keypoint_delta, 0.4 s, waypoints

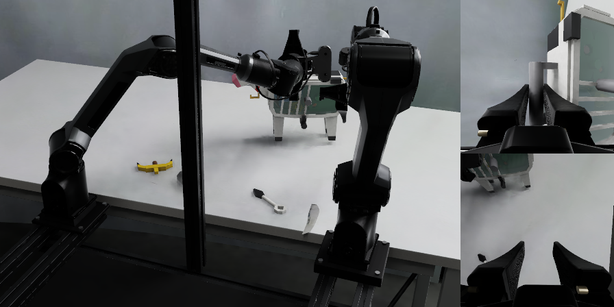R 266 557 1161, 7 88 47, 99 0 -15, 44. L 173 530 1401, 35 28 89, 1 95 -30, 21. Camera 740, 0 49 87, 100 0 0

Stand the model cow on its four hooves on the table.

R500500500504500499496500501 L502513497500481507500520494
